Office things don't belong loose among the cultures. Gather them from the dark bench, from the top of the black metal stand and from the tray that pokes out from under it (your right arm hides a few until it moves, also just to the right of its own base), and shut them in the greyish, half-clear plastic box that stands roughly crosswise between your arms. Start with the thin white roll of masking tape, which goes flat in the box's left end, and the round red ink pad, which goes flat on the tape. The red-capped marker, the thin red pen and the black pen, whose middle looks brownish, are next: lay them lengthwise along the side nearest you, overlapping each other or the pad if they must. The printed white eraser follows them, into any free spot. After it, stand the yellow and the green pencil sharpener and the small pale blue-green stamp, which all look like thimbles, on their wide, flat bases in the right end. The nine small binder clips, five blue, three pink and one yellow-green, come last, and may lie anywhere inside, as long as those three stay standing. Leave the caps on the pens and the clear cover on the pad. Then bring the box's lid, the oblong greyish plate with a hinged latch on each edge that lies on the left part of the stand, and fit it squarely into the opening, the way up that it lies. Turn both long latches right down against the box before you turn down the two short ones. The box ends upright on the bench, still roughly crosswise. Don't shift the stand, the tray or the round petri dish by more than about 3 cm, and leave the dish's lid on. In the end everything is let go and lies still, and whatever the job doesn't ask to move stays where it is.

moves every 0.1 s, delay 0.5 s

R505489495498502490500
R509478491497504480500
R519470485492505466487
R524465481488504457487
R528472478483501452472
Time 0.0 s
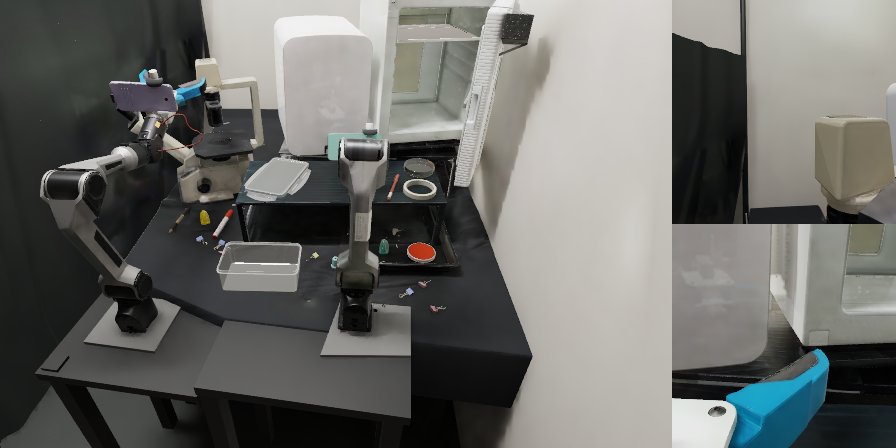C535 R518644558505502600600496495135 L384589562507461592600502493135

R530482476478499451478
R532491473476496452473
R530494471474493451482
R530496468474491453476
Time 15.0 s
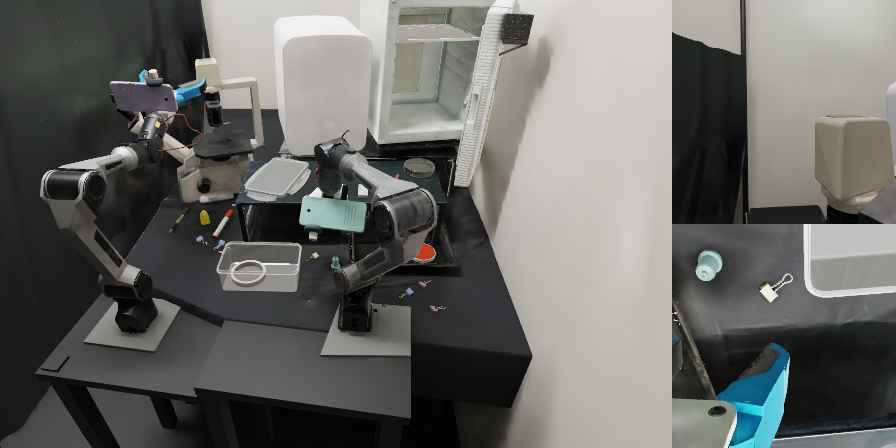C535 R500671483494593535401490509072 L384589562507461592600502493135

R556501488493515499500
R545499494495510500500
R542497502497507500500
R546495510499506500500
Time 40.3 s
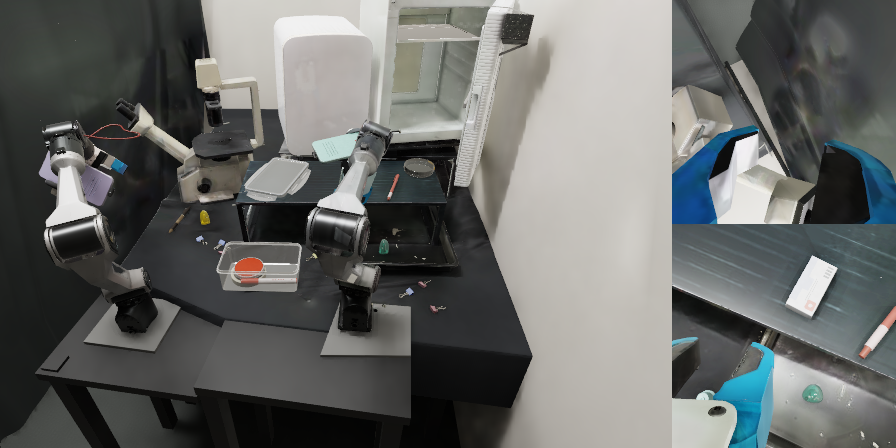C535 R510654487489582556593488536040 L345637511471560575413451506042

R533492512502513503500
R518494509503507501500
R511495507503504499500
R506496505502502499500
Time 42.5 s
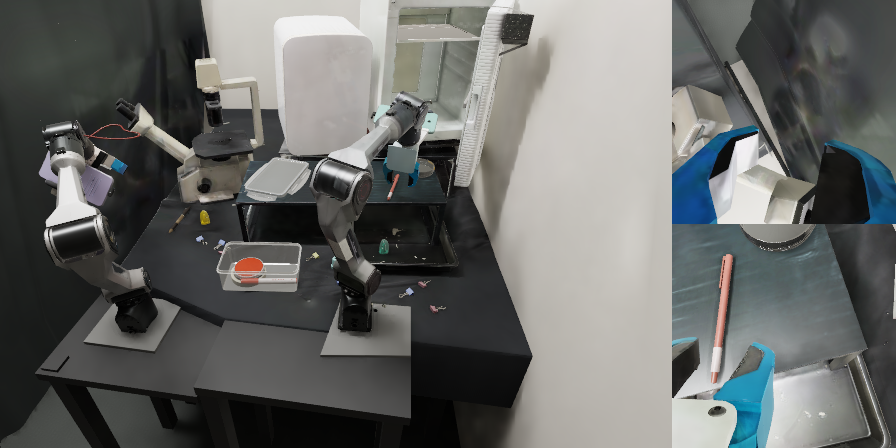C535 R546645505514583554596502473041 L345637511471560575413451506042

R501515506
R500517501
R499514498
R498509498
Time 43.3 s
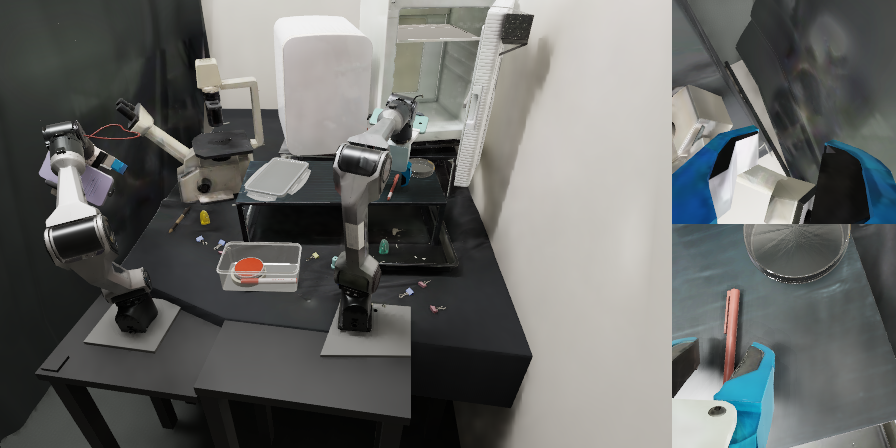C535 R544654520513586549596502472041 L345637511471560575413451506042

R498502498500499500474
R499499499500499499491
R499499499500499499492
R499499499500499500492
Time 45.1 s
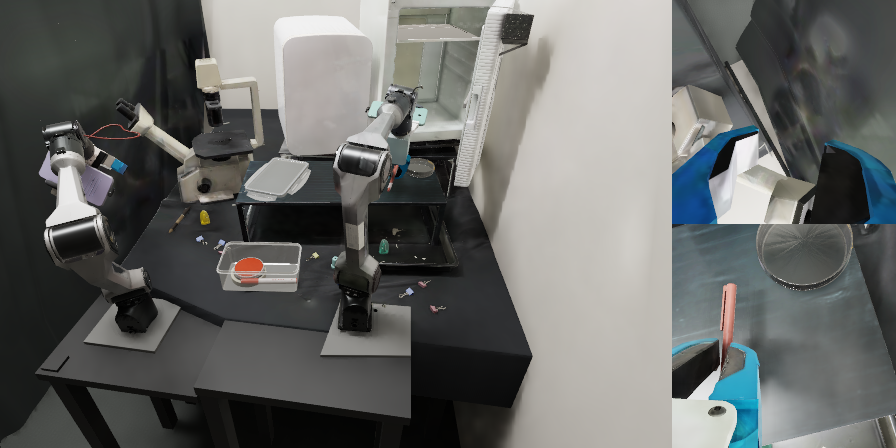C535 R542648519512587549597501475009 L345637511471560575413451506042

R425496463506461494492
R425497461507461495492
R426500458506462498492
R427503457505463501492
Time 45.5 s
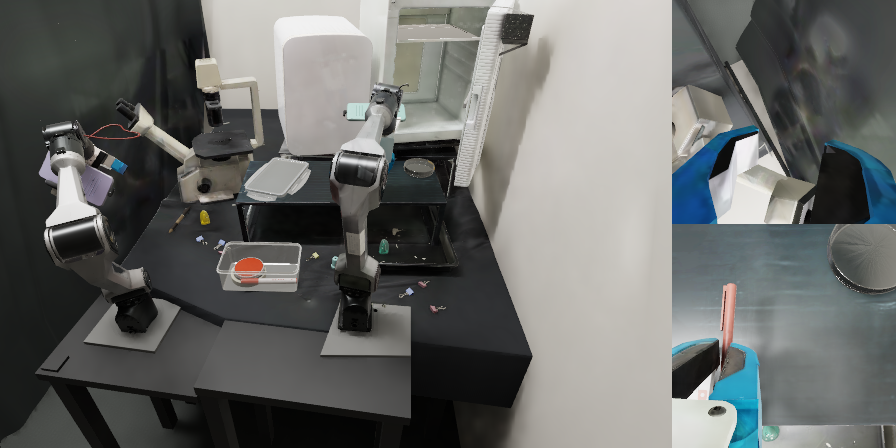C535 R530646515507586551600494496009 L345637511471560575413451506042

R427509454502465504492
R427513452499466507492
R429519449494468509492
R430522447490470510492
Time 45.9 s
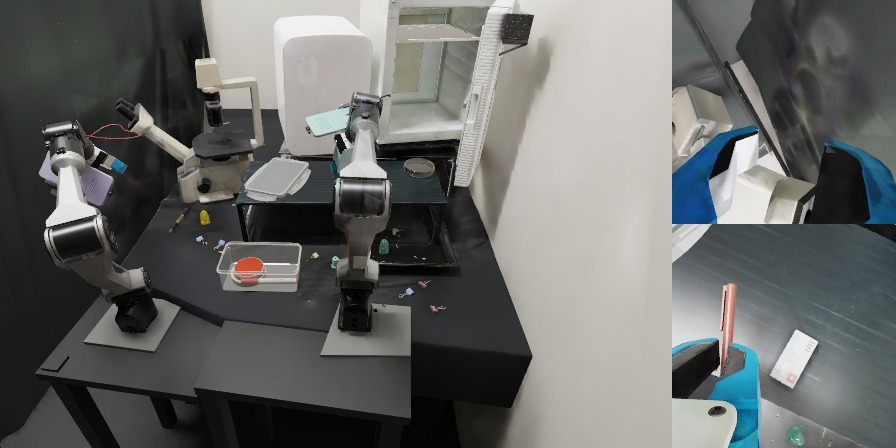C535 R506644503490582556591485539009 L345637511471560575413451506042

R434529444484472510492
R437534442479474510492
R447542444474478508492
R456549447470480505492
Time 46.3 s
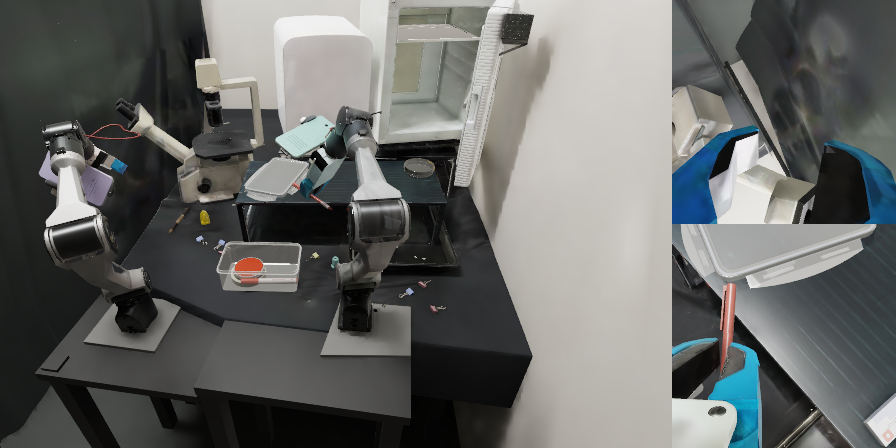C535 R480647486463579548566486574009 L345637511471560575413451506042

R472547465475485503492
R484543481481488503492
R493542491486491502492
R497543498490493503492
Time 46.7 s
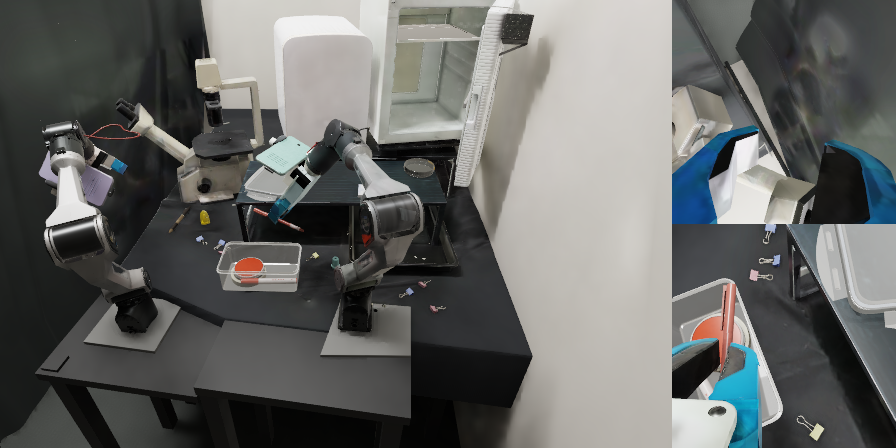C535 R459656468443579521540504592009 L345637511471560575413451506042

R498536501494497502492
R497529502497499502492
R497515501
R497507501
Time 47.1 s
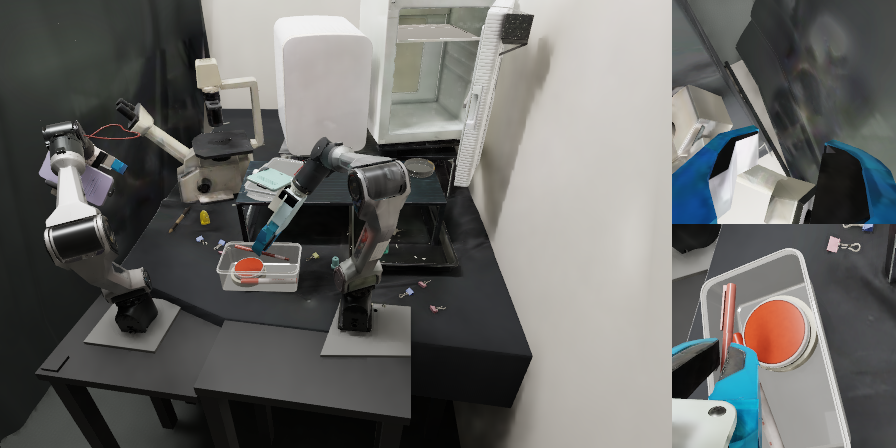C535 R451672456440579488522531593009 L345637511471560575413451506042

R498502500
R498502500497502500492
R499502500497502500514
R499502499497502500509
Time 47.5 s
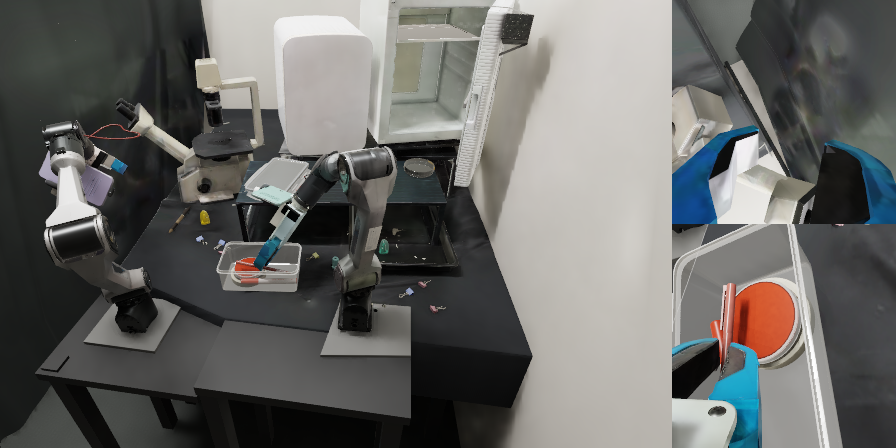C535 R451682456440578481517535592009 L345637511471560575413451506042

R499501499498502500505
hold
hold
hold
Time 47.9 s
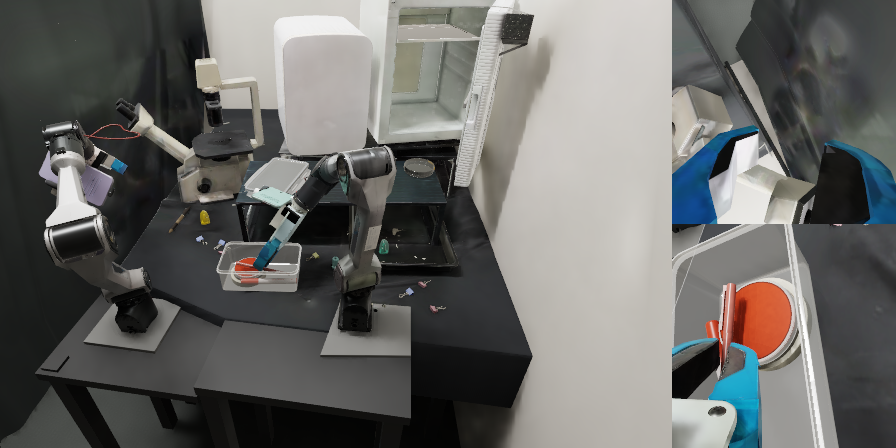C535 R451684457440578482516535592010 L345637511471560575413451506042

hold
hold
R499489499499499500500 L506510502498501497500
R499477498 L513519503496502495500
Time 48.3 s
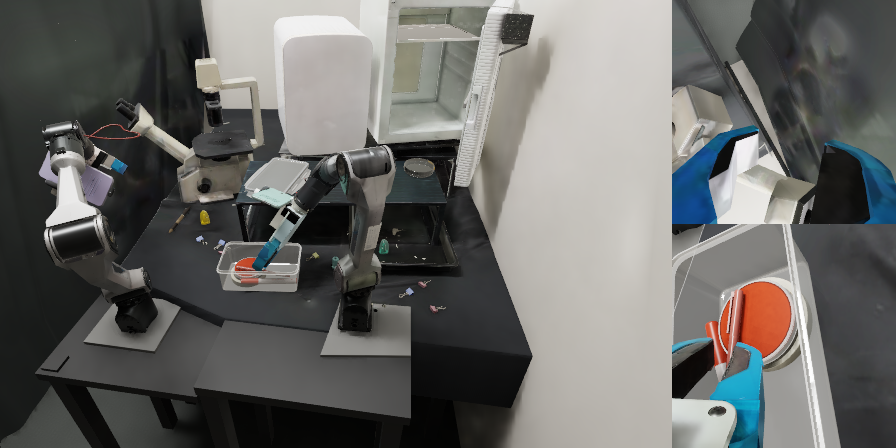C535 R451684456439577481517536592018 L345637511471560575413451506042

R501471501501500500500 L526538506492503489500
R504470503505501499500 L538555507488504484500
R521474514511506494500 L545568506485504480500
R536477524515511490500 L548571505484503479500
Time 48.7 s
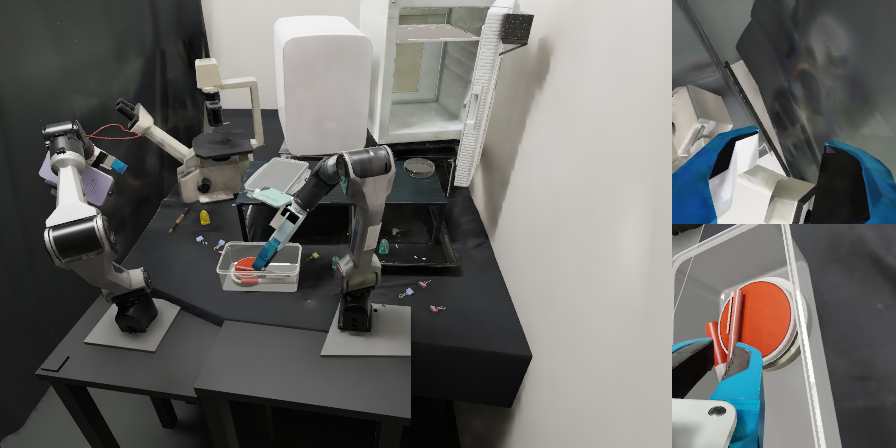C535 R450684456439577481518536591018 L345637511471560575413451506042

R553477532518518487514 L548569506484502479500
R564476536520523486514 L548564506485500479500
R569473537519528486516 L542555506488499482500
R570470537518532488510 L537546505490498485500
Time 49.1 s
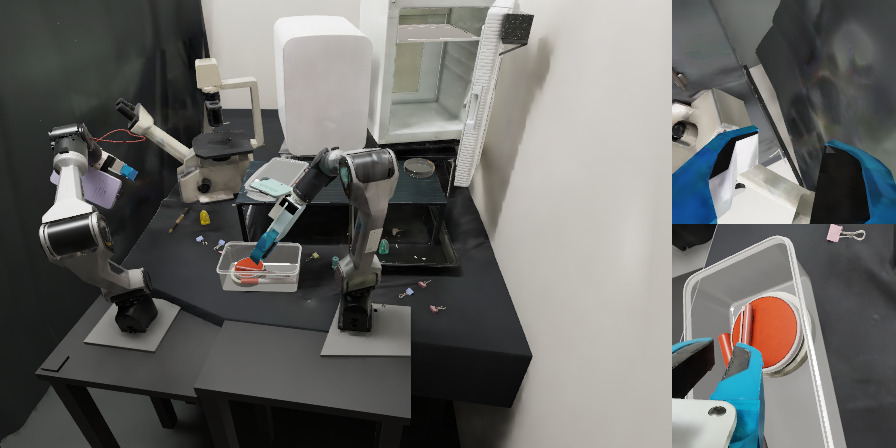C535 R450677458439577484521535591018 L352647513480568571409461511042

R571466536516536490513 L527532504493498490500
R572463535514538493509 L519523502495498493500
R572461533512541496509 L511513501497499496500
R572460530510543498506 L507507500
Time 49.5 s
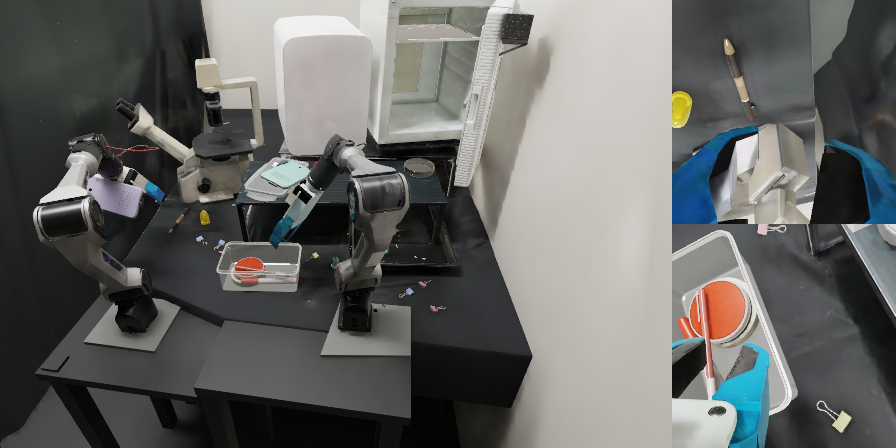C535 R466669469448585513545514588033 L366669515498582557403486518042

R571461527508543502500 L505505499
R572461526507544504500 L504503499
R564465522507538505500 L504503499
R555470519506532505500 L504503499
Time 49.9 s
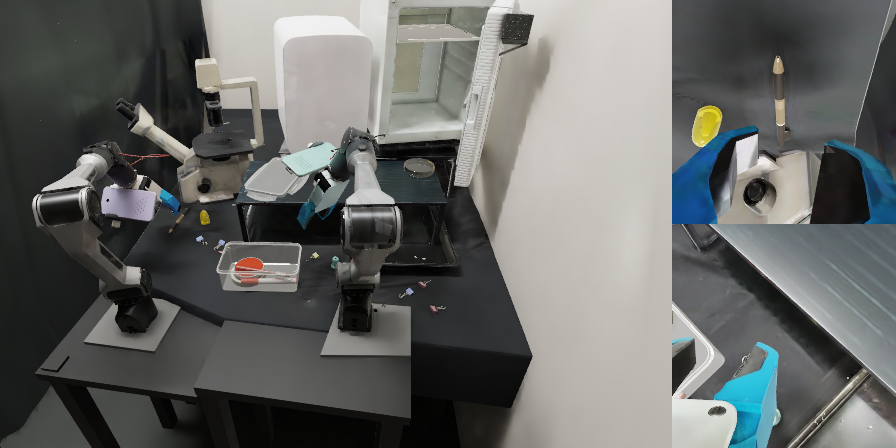C535 R487660481468584543577497563049 L374679516506586551401498515042

R541479513505522503500 L504503499
R530484510504515501500 L503503499
R519488506503508499500 L501502499
R512490505502504498500
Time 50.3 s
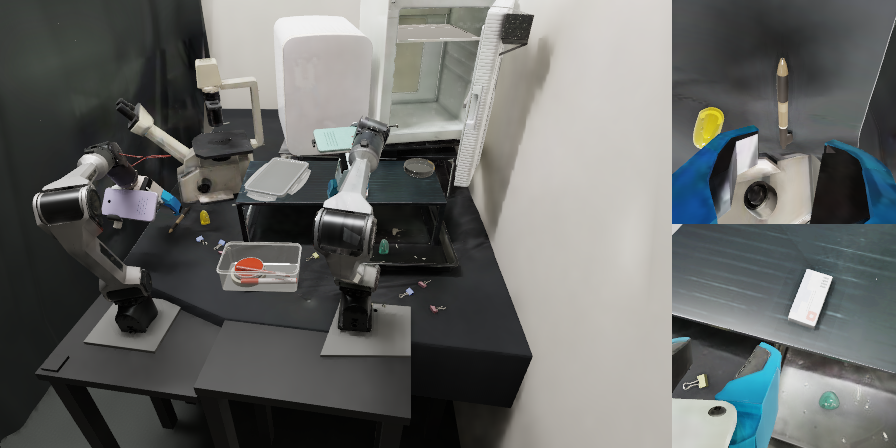C535 R509648491491579560598497518053 L374680516507586550401499515042

R509492504502501497500
R508493503502501497500
R507494502502500496500
R506494503502500497500
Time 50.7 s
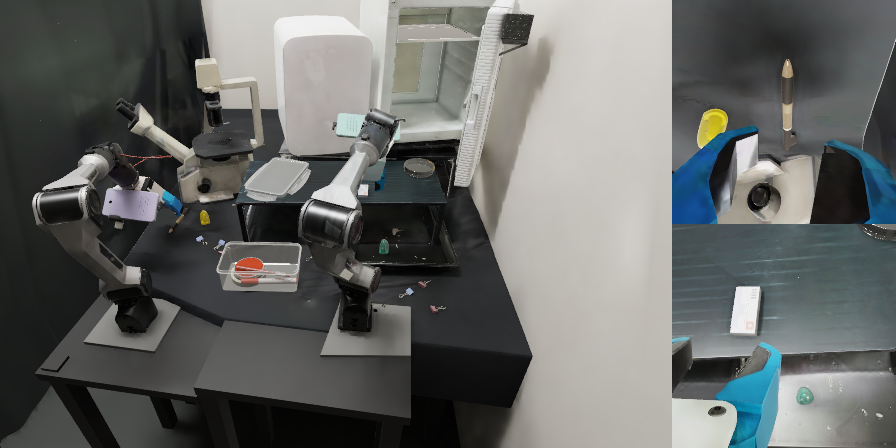C535 R520643495502577564600503493053 L375680516508587550401500516042

R505494503502500497500
R504495502
R502497501
hold
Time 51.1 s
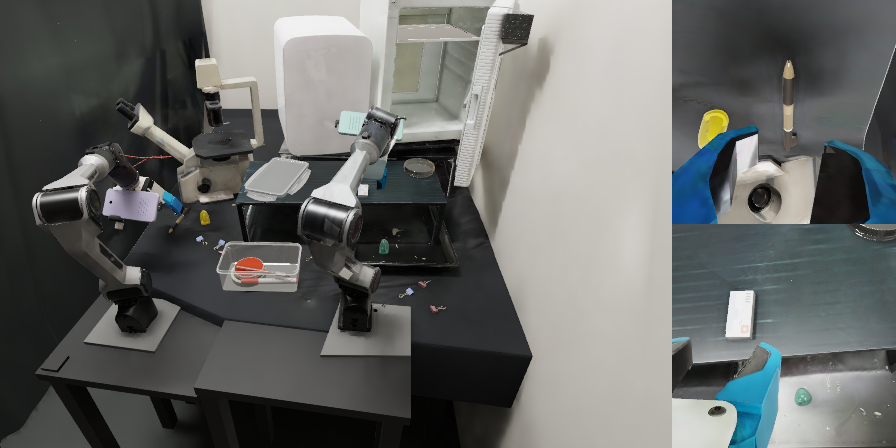C535 R522642495503577564600504491053 L375680516508587549401500516042

hold
hold
hold
hold
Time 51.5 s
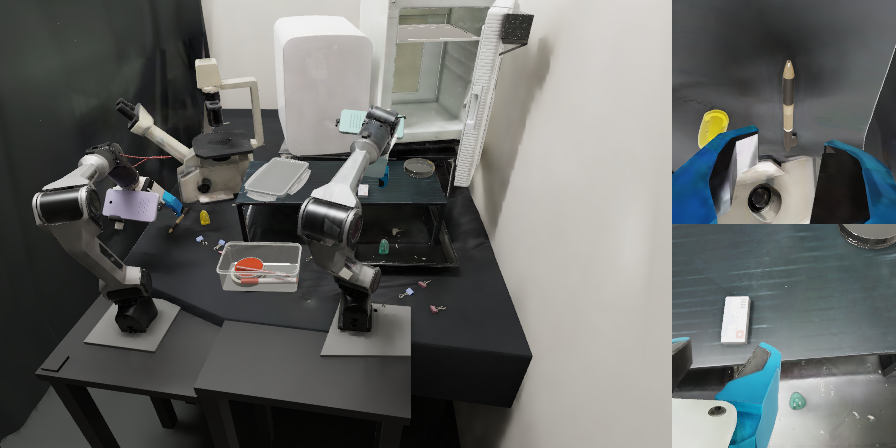C535 R523641496505576565600502490053 L375680516508587549401500516042

L502509508
L503517516
L504524524
L506525529
L505524521
L503522511
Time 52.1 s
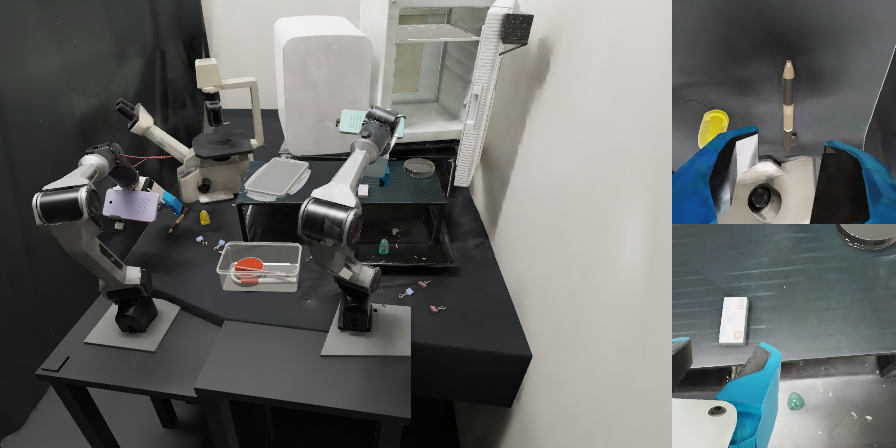C535 R523641496505576565600501490053 L375681516508587549401500516042

L502520503
L502517500
L501510501
L501505501
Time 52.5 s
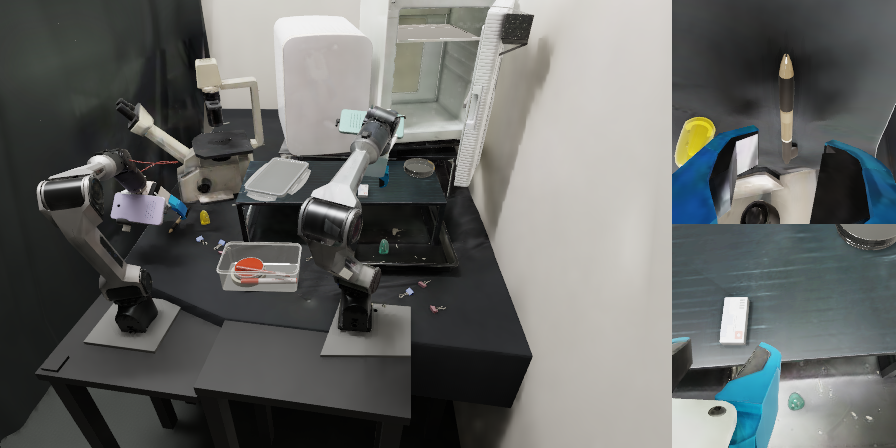C535 R523641496505576565600501491053 L376688523507587549401499516042

L501505498
L501505497
L501505497499500500460
L501504496499500500460
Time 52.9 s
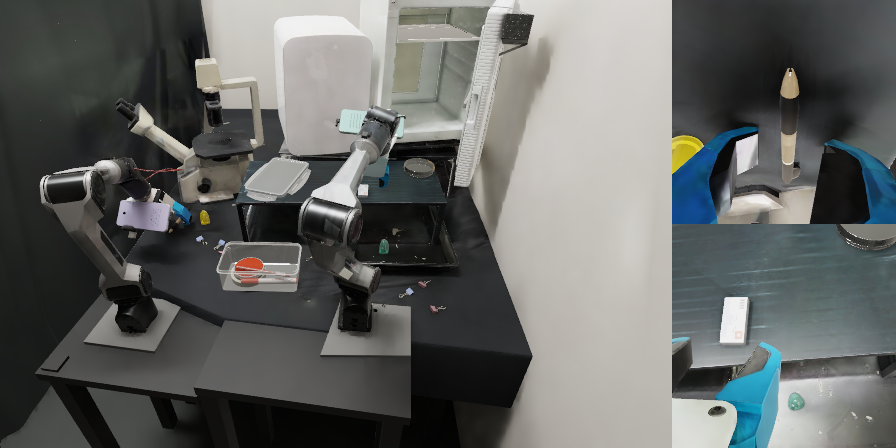C535 R523641496505576565600501491053 L376694525508586550401500515042

L501504496499501500472
L501504496499501500492
L501503496499501500493
L501503496499500500493
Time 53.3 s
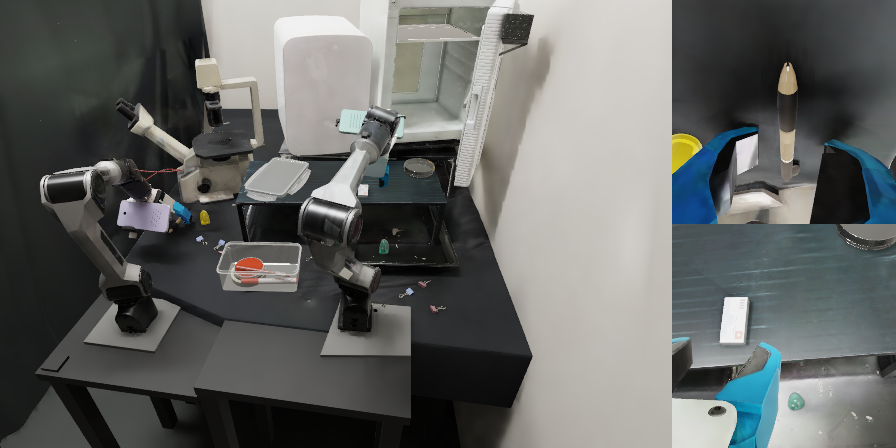C535 R523641496505576565600501491053 L376694526507586551401499515035

L501503497499500500493
L501503497
L501503497
L501503497
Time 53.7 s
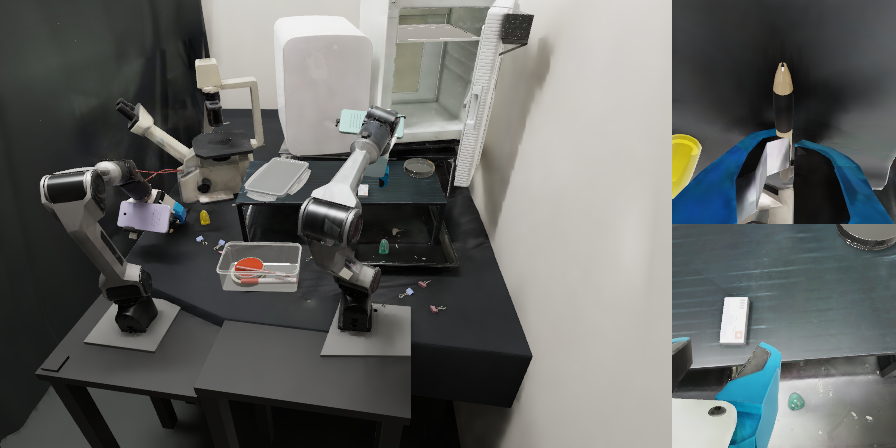C535 R523641496505576565600501491053 L376695526507586551401499515008

L501503497
L501502497
L501502497
L501502497
L501503497
L501502498
L500502498
L500501499
L499489500
L499478500
L502463496
L503450496502501500493
L513434487509508503493
L522422481515515506493
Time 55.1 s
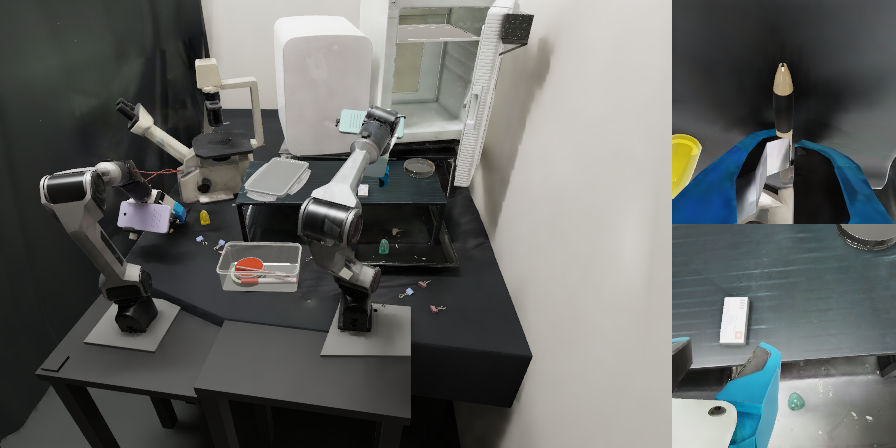C535 R523641496505576565600501491053 L376695526507585552401499515008

L530420471520523510493
L534423466522527512493
L537427464525531514493
L540432461527533514493
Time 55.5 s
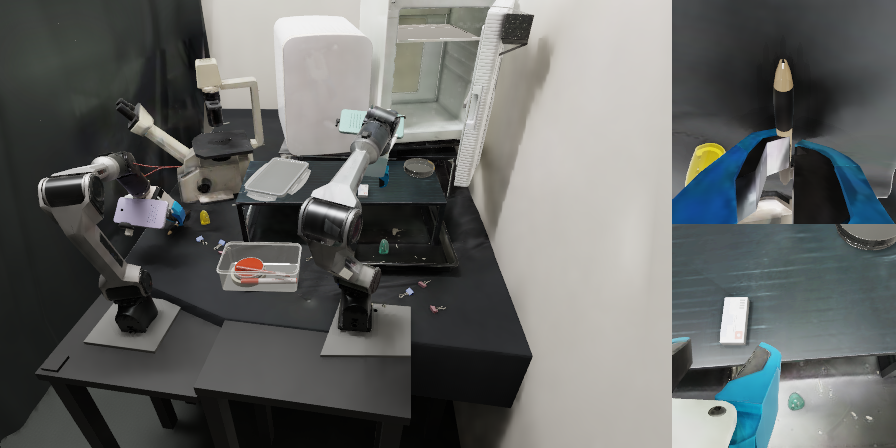C535 R523641496505576565600501491053 L379691518509590543402501518008

L548440459527538514493
L554449458525541513493
L563461458520543509493
L569467458515544506493
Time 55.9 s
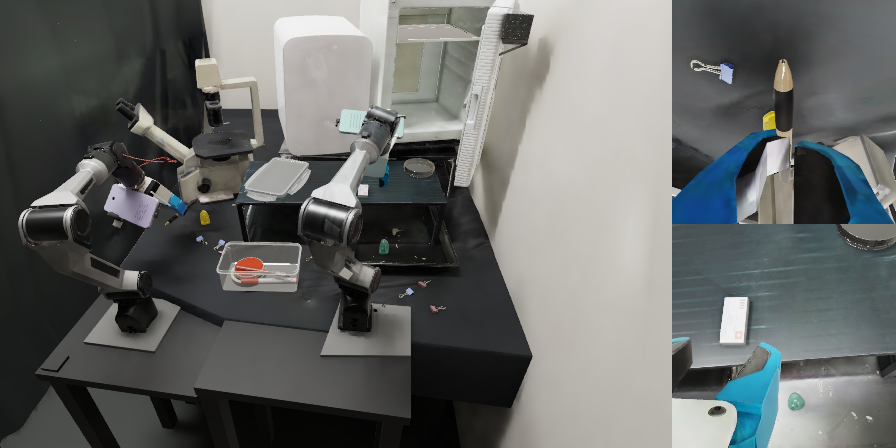C535 R523641496505576565600501491053 L389672505513584552410488542008

L572476460508542503493
L577483461502540500493
L577496462495535499493
L575504462490532499493
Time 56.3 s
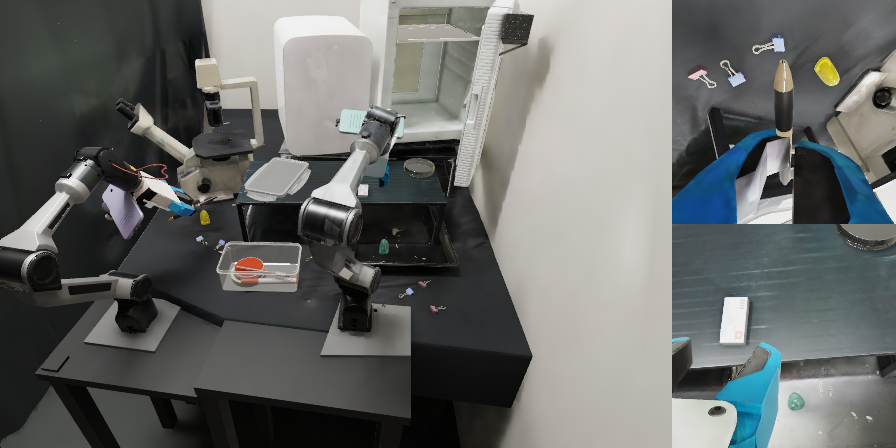C535 R523641496505576565600501491053 L405660489527576560441464572008

L568509466487526499493
L562511469485521499493
L547511481488514499493
L534511491490509499493
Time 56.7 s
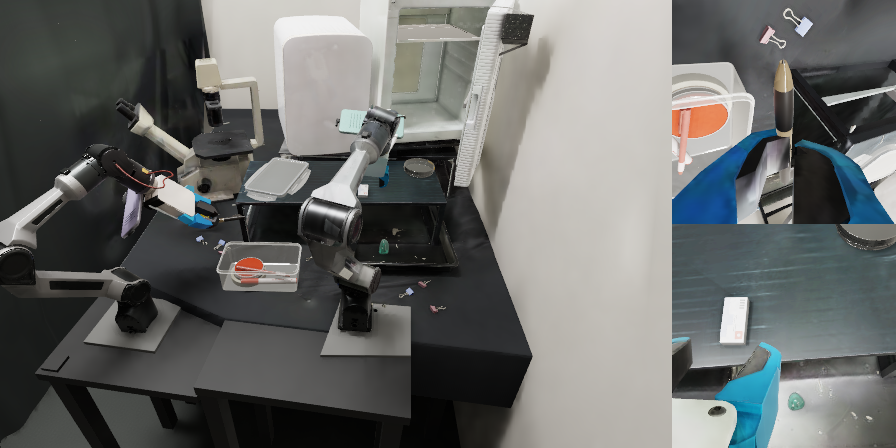C535 R523641496505576565600501491053 L426661473545579542484460590008

L523515502494506500493
L517521508496505500493
L515516511499502497493
L516510512502500495493
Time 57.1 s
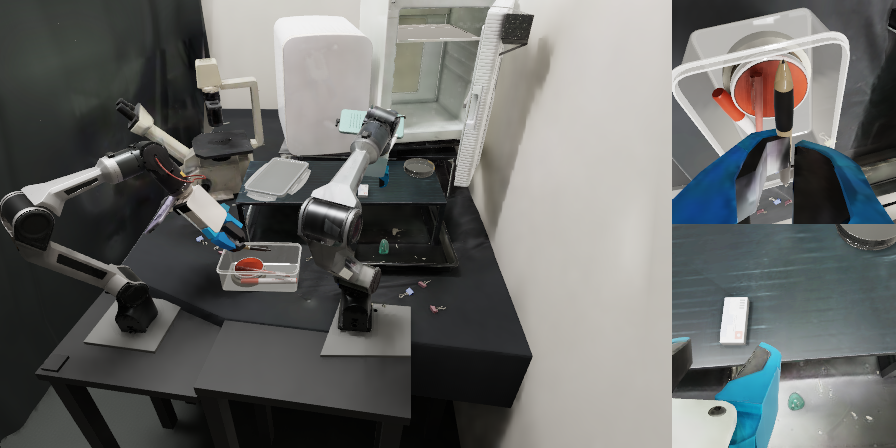C535 R523641496505576565600501491053 L442671461548587514512478597008

L515501513503498494493
L511500512503498496493
L507500511503498497493
L506500510502498498493
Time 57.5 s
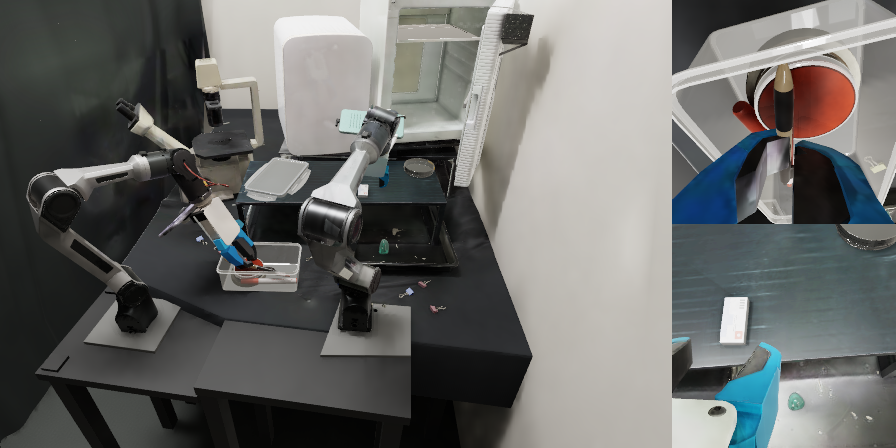C535 R523641496505576565600501491053 L446683456541591496523494597008

L505500510502498498514
L505500510502499498512
L505500510503499498509
L504500511503499499500
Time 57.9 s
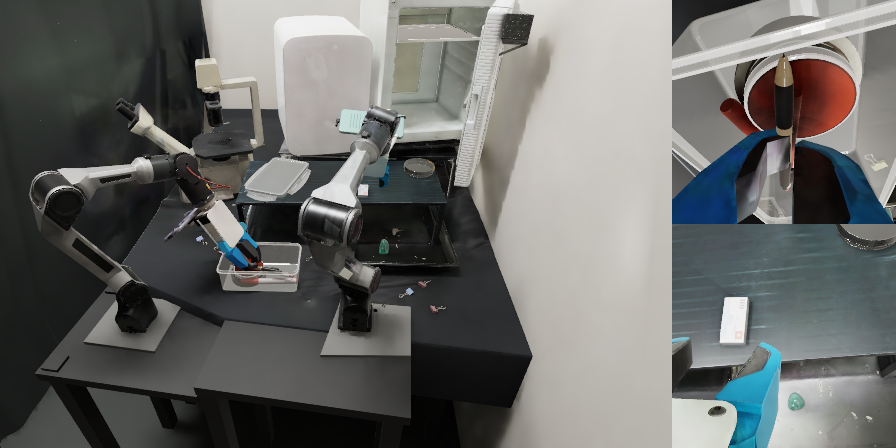C535 R523641496505576565600501491053 L449685457544590495524494597008

L504500511503498499500
L504500512503498499500
L504500512503498499500
L504500512503498499500
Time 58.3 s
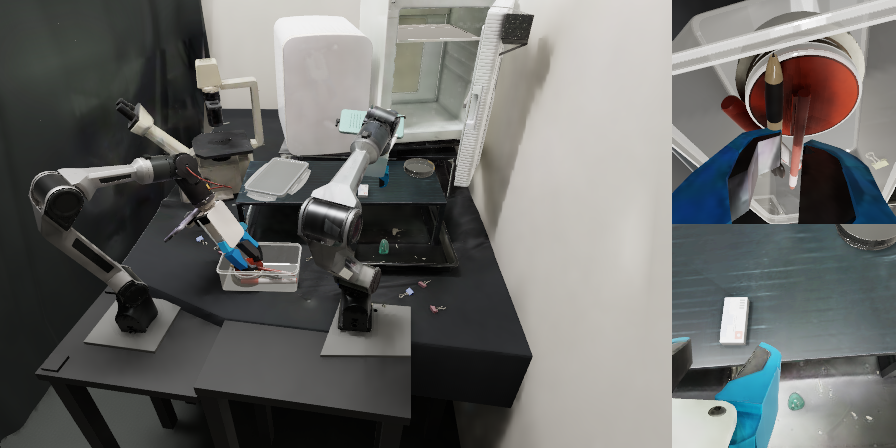C535 R523641496505576565600501491053 L450685456544589495524494597018

L504500512503498499500
L504500510
L502500507
L502498503
L504494501
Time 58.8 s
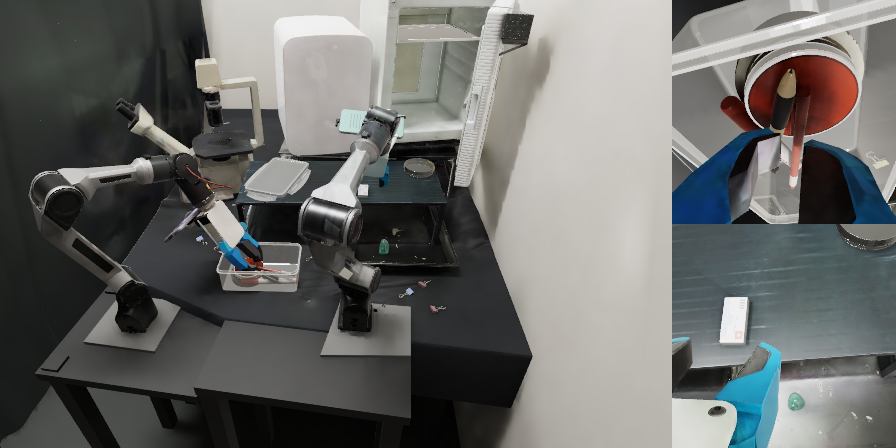C535 R523641496505576565600501491053 L450685457545589495524493597018

L504494501
L504494501
L503494501
L503494501
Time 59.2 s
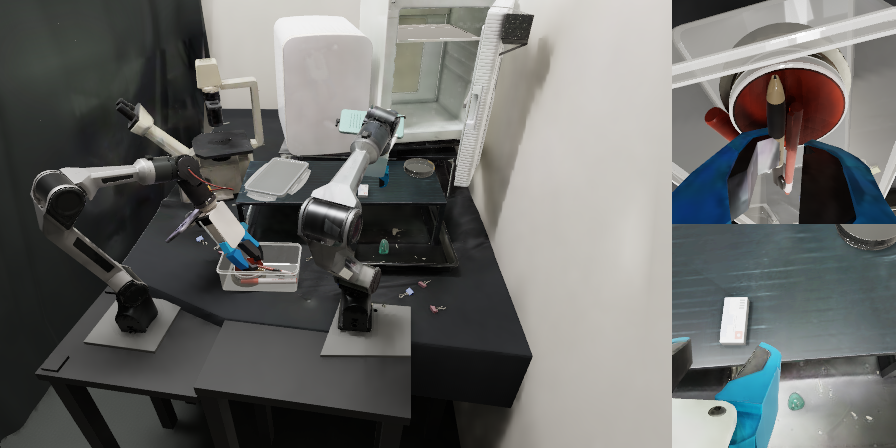C535 R523641496505576565600501491053 L450686459543590498523492597018

L503495501
L503495500
L502496500
L501497499
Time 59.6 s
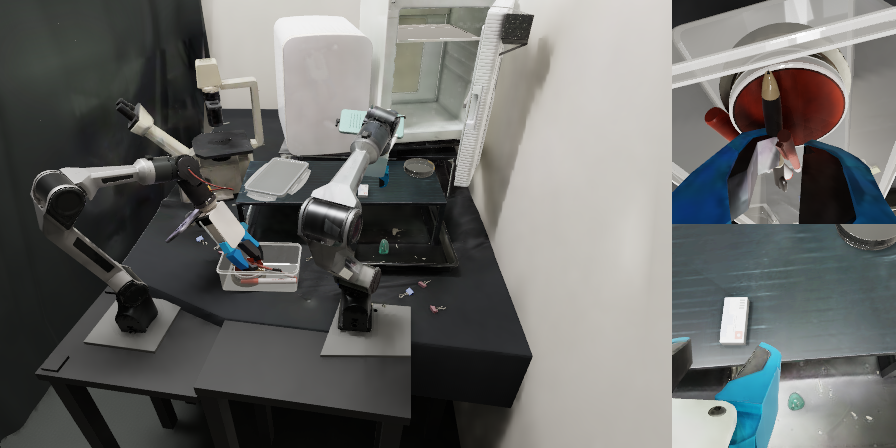C535 R523641496505576565600501491053 L450686459543590498523492597018

L501498499
hold
hold
hold
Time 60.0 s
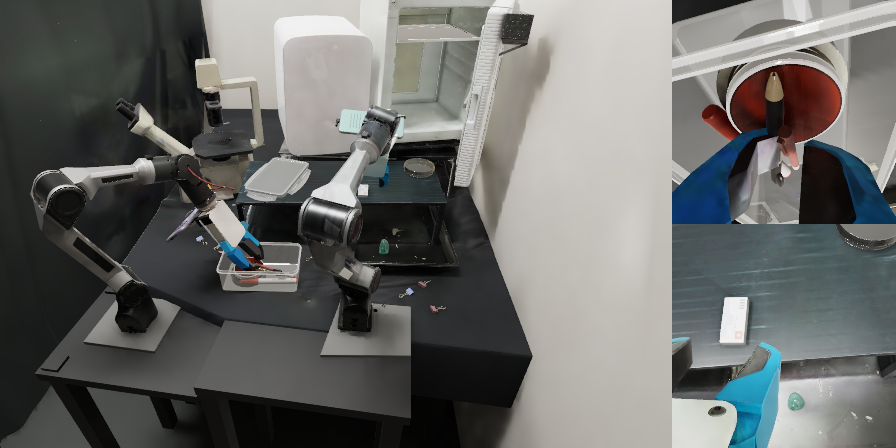C535 R523641496505576565600501491053 L450686460544590498523491597018

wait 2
L498489500500501500500
L497478500501502501500
L502471499500498497500
L505470497499493494500
L510480495492489494500
L517486492486486493500
L519490490482485494526
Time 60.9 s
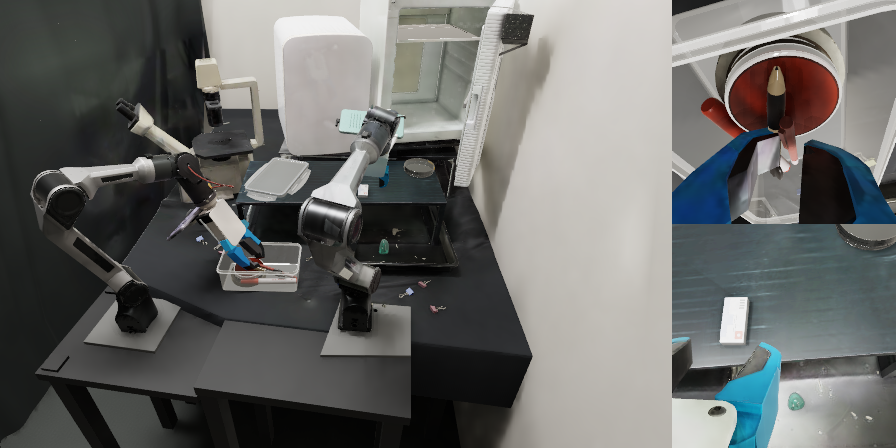C535 R523641496505576565600501491053 L451683460545589498523491597018

L520492489481484494526
L520490488479483494540
L521487487478483494530
L515505490481488497534
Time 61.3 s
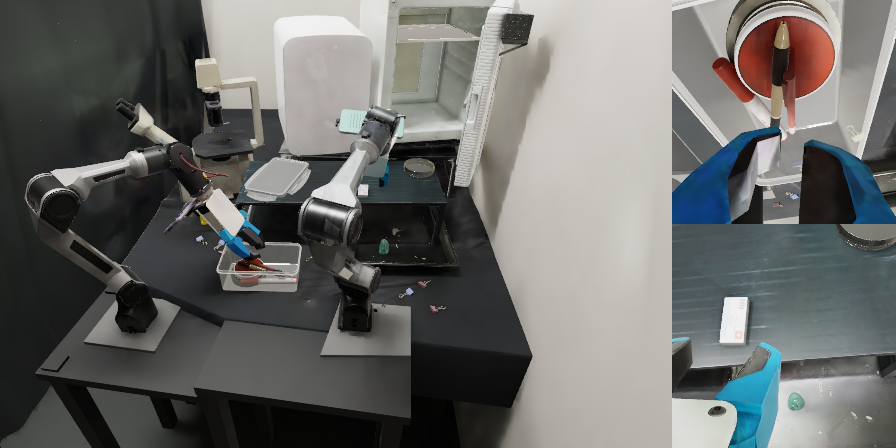C535 R523641496505576565600501491053 L453675458550587497517493598018

L508524493485494501521
L502540499491498503510
L500546503497499502500
L499542503
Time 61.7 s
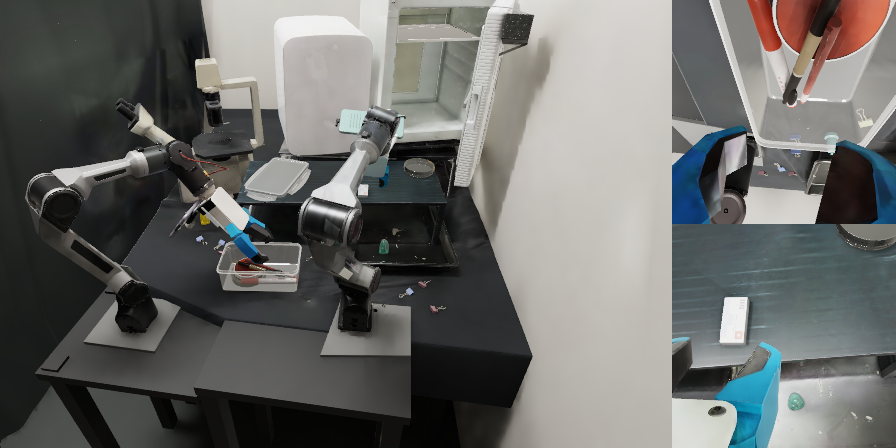C535 R523641496505576565600501491053 L460669454558581490501511599062

L499538502
L500523493
L501512485
L501505480
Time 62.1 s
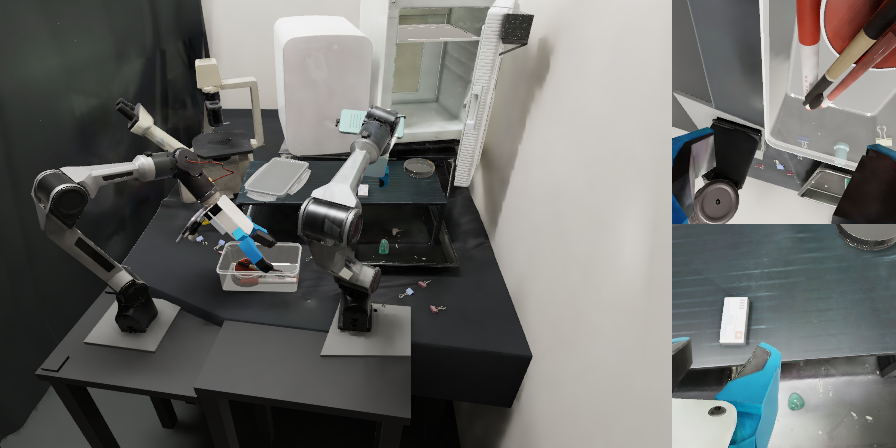C535 R523641496505576565600501491053 L463675451560578482494526596089

L500502478
L497503480
L495504481
L493504483
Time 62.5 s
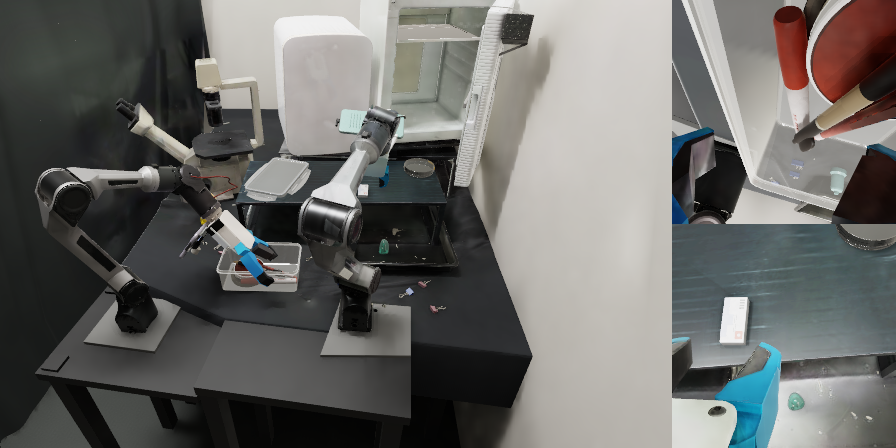C535 R523641496505576565600501491053 L462684451560578483494525597089

L491505485
L492506492
L494506497
L496507500
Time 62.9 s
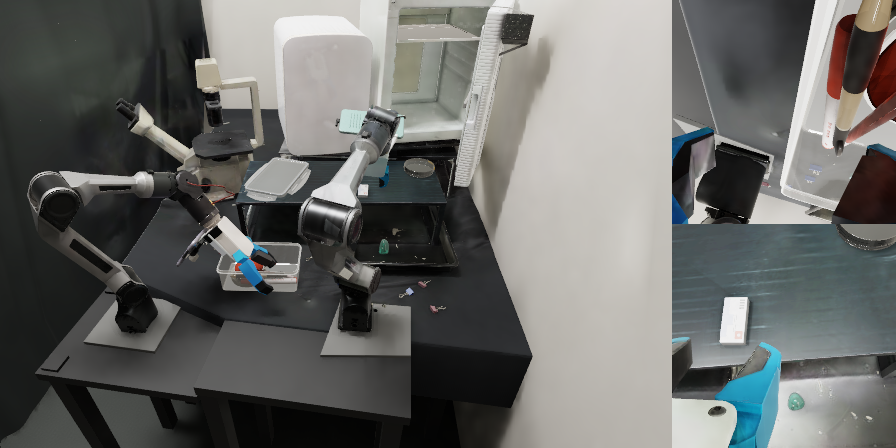C535 R523641496505576565600501491053 L463684443560578483495526596089

L496507501
L496507501
L496507501
L496506501
